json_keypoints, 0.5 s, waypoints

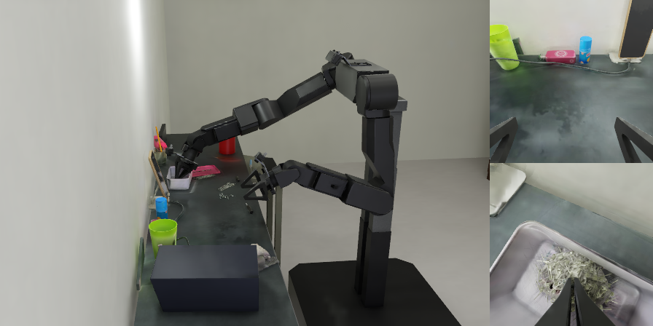R 681 -155 28, 47 24 -85, 44 -90 -1, 3. L 438 234 128, 92 2 -39, 1 -100 -2, 99. Camera 586 1792 799, -9 -94 -34, -100 9 0
{"right": {"points": [624.6, -183.9, 129.9, 675.9, -144.6, 28.2, 686.1, -165.5, 27.8]}, "left": {"points": [327.3, 232.3, 175.1, 438.3, 174.7, 127.2, 437.2, 293.8, 129.4]}}

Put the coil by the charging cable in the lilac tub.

{"right": {"points": [629.0, -174.5, 140.4, 683.2, -135.2, 40.4, 692.3, -153.0, 40.3]}, "left": {"points": [326.3, 234.3, 173.2, 437.3, 176.6, 125.2, 436.2, 295.8, 127.5]}}
